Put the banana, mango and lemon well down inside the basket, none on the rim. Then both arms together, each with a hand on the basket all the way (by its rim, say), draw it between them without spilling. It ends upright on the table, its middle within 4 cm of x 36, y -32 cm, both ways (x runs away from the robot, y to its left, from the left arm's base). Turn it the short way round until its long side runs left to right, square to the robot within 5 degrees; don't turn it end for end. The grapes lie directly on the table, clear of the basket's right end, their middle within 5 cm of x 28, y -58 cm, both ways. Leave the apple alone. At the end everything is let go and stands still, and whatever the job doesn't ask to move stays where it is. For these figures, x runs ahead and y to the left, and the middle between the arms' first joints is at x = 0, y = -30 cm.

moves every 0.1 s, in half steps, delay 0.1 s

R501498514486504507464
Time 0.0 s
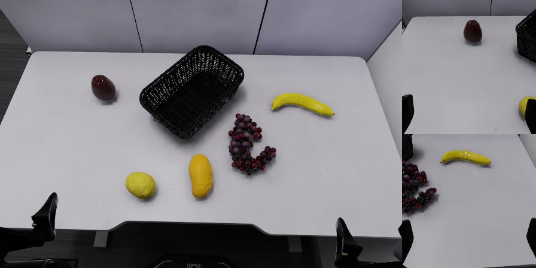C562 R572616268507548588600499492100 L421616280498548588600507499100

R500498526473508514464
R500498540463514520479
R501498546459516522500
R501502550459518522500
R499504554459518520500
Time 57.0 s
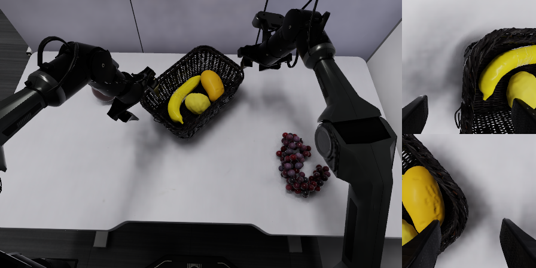C562 R535642379473590535596525511052 L463642346519595523563470572074

R488504495
R492504496
R492504496
R492504494
R492504494
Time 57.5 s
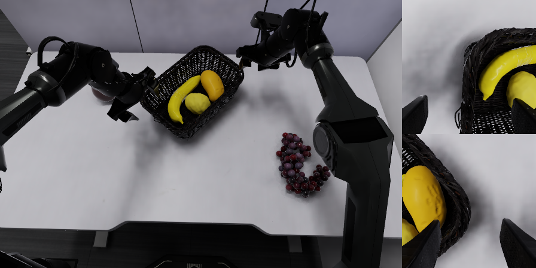C562 R534642379473590534596525511052 L463642346519595523563470572074

R494502496
R496502498
hold
hold
hold
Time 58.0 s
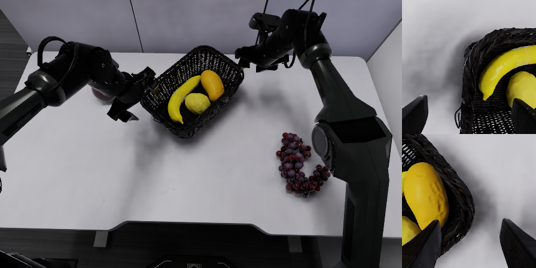C562 R533643379472590533596526511052 L463642346519595523563470572074

hold
R492518508 L502520506502500500475
R487532515 L505536510502500500475
R483540519 L505544514502498498488
R489528517 L505538510
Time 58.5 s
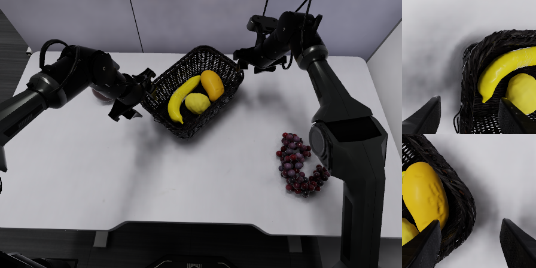C562 R532646379472590532596526512052 L463644347520595525563468571050

R491522517 L504536508
R493516516 L504536506
R493516516 L504536506
R493516514 L504534506
R495514512 L504532504
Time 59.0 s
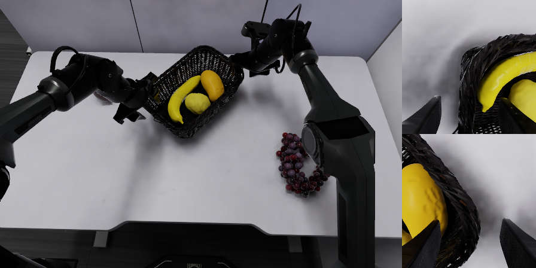C562 R530651381472591532596526512052 L464649348520595525562467571050

R495514512 L504530504
R495512514 L504530504
R497512514 L504528502
R499506510 L504522500
R500502508 L504518500
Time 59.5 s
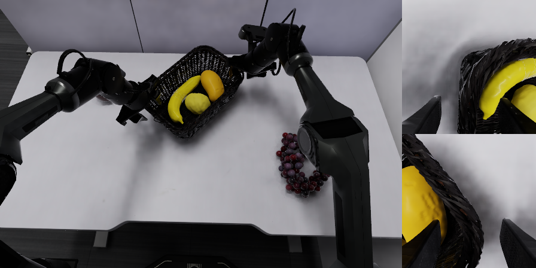C562 R529655382472591532596526512052 L464653349520595526562467572050

R500498508 L502514498
R500498506 L502514498
R502498506 L502514498
R502498506 L502514498
R502500504 L502510498
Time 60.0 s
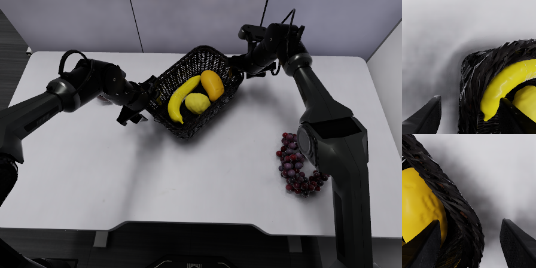C562 R529655383471590532596526512052 L464654350520595525562468572050

L502506498
L502504498
hold
hold
hold
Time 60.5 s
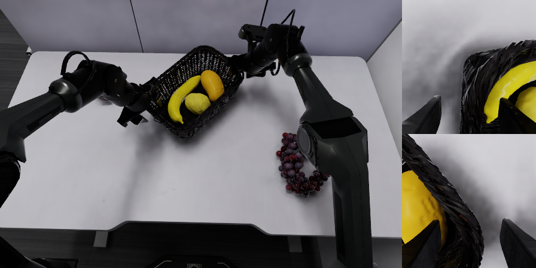C562 R529655383471590533596526512052 L464655349520595524562469572050

hold
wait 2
R500498500500500502460 L500500500500500500460
R500498500500500502460 L500500500500500500460
R500496500500500502465 L500500500500500500464
R502496502500502500482 L500500500500500500483
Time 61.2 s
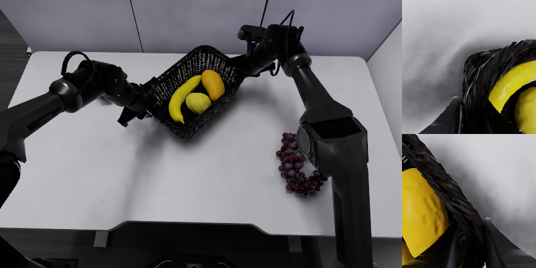C562 R528655383471590533596526514019 L464655349520595525563468571014

R504500502498506502483 L500500498498498500488
R502500502498506502483 L500500498498498500488
R502500502498506502490 L500500498498498500488
R509500481498512502490 L496500496498506500490
R514502463498520504490 L494500492498512500490
R519504443498528504490 L491500490498522502490
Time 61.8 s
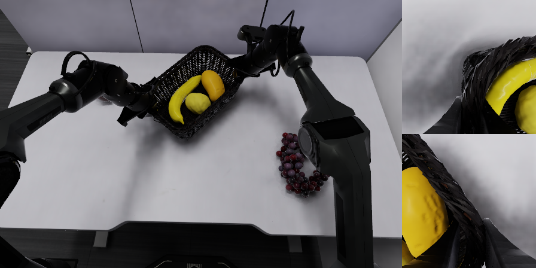C562 R529655381472590533596525513019 L464655349520595524565468569012

R518504433498532502490 L489500489498524500490
R516504427498534502490 L489500489498526500490
R514504425498534504490 L489500489498528500490
R514506423498534504490 L491500486498528500490
R511506421498534504490 L493498486498528500490
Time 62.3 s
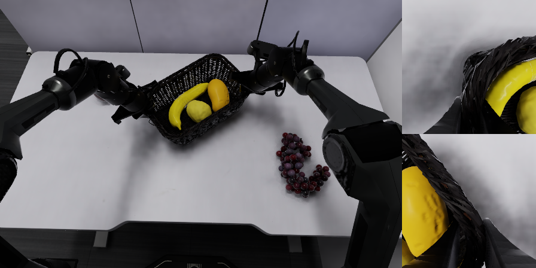C562 R532654367479590538596526493019 L463655348523595520578469555012

R509506421498534504490 L493498488498528500490
R509508421498534504490 L495498490498528498490
R507506421498536504490 L498498492498530498490
R507506421498536504490 L500498492498530498490
R507506421498536504490 L504498492498530498490
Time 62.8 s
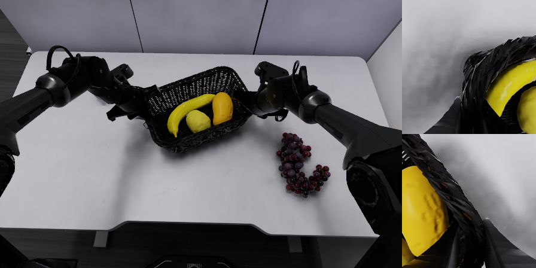C562 R534655350487590542593526473019 L462655346526595515588470536012

R507506421498536504490 L506498494498528498490
R505506422498536504490 L508498494498528498490
R503506420498536504490 L510500493496530498490
R502506426498534502490 L510500493496528498490
R502504434498530502490 L510498495498524498490
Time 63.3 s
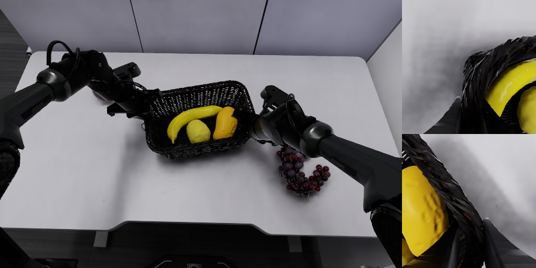C562 R534655333496590544584526453019 L463655346528595509594470516012

R503504446498526502490 L510500493498518498490
R504504464498518502490 L506500494496510498490
R504504470498516502490 L506500496496508498490
R504502472498516502490 L504500496496506498490
R502502472498516500490 L504500496496506498490
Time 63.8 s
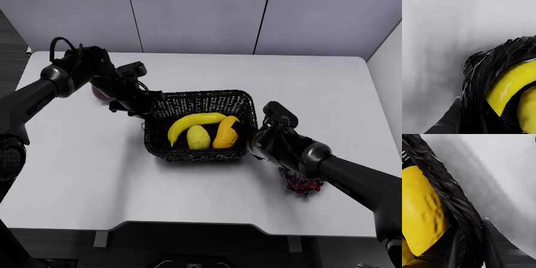C562 R533655325501590544578527443019 L465655346529596505596471504012

R504502474498514500490 L504500496496506498490
R505502478498514500490 L504500496496504496490
R505502478498512500490 L504500496496504496490
R505504478498512502490 L504502494496504498490
R505504480496512502490 L504502494496504498490
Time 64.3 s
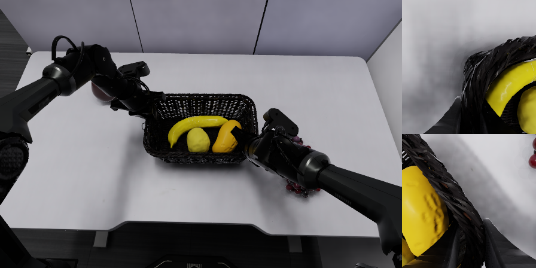C562 R532655321504589544574527439019 L465655345529596504596471498012

R505504486496510500490 L502502494
R507502490498508500490 L500500496
R506502492498508500490
R506502494498506502490
R508502494498506500490 L500500496
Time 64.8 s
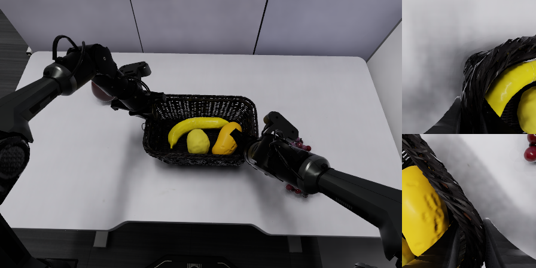C562 R532655319505590544573527437019 L466655345529596503596471496012

R508504494498506500490 L502502496
R508502496498506500490 L502502496
R506502498 L502500496
R504502498 L502500496
R504502498
R504502500
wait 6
R502500500500502500533 L500500498498498498539
R502500500500502500533 L500500498498498498539
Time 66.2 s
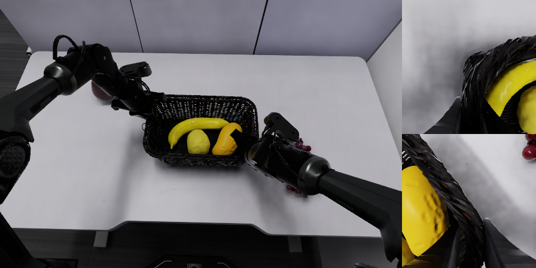C562 R532655319505590544571528435022 L466655345530595502595470498016

R498500500500494498525 L498500502502504502528
R488500499500476492505 L493500512510512505509
R488498499500476492500 L493500514512512505500
R490498501502478492500 L493498514512510505500
R492498500502482494500 L495498514510506503500
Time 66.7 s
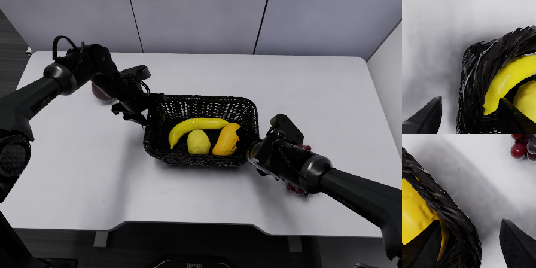C562 R534655319506590543565529430050 L466655343532595498595468502049

R496472494502488496500 L489476513508502502500
R501446486502494496500 L482452509508498500500
R513428487502502498500 L473436510508496498500
R523422491500508500500 L465426510508494496500
R534426500500512500500 L460428508508492496500
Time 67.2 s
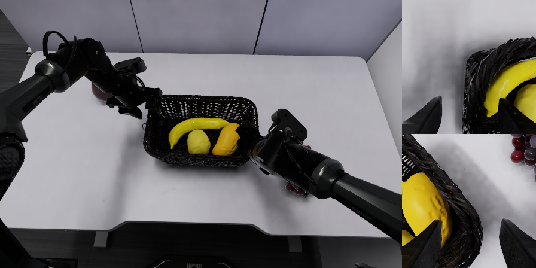C562 R534647317506589544568529433050 L463650346531595504595469499049

R542428506500514500500 L458432506510490495500
R532452504500510500500 L466444504508492496500
R518476501 L476458503506494498500
R506492500 L486470501504496498500
R502494502 L490474499
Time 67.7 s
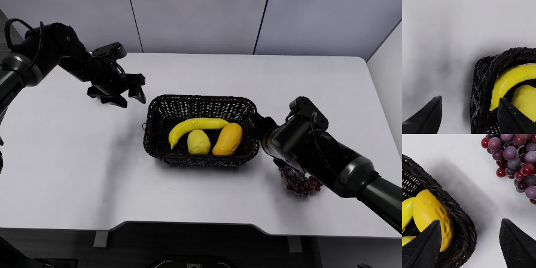C562 R540637317509590543564528428050 L456641348532594510595468503049

R502494502 L490474499504496498500
R502496504 L488474499504496498500
R500496504 L488472499504496496500
L492480498
L498484496
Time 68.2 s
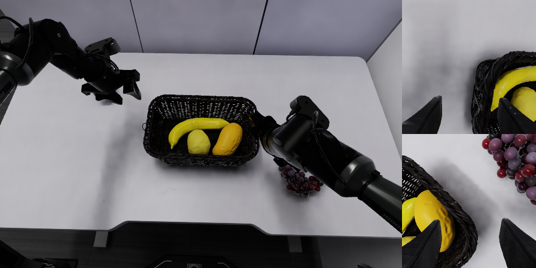C562 R540637317509590544564528428050 L453638349532594513594467504049

L504486494
L506488494
L506488494
L506488494
L504490494
L502494496
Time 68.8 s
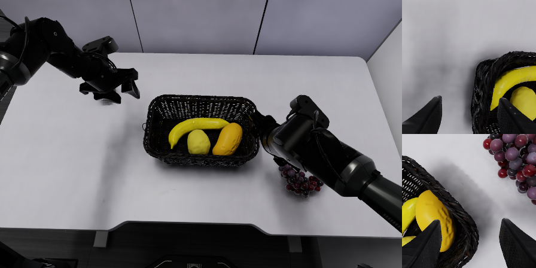C562 R540637318509589544564529428050 L453637349533593514594466504049

hold
hold
hold
hold
hold
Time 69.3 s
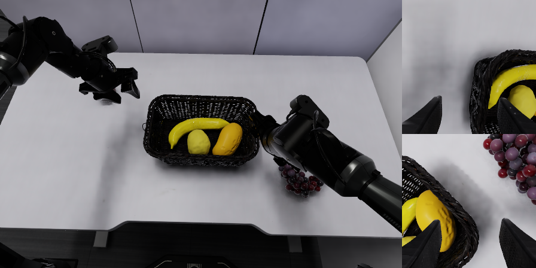C562 R540637318509589544564529428050 L453636348533593514594466504049

hold
hold
hold
hold
hold
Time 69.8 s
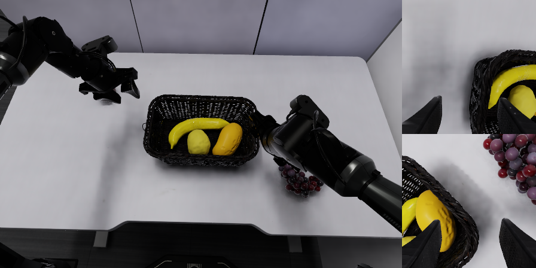C562 R540637318509589544564529428050 L453636348533593514594466504049

hold
hold
hold
hold
hold
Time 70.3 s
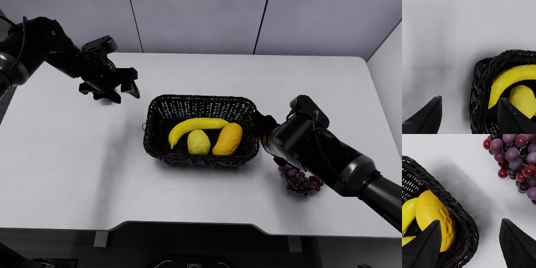C562 R540637318509589544564529428050 L453636348533593514594466504049

done
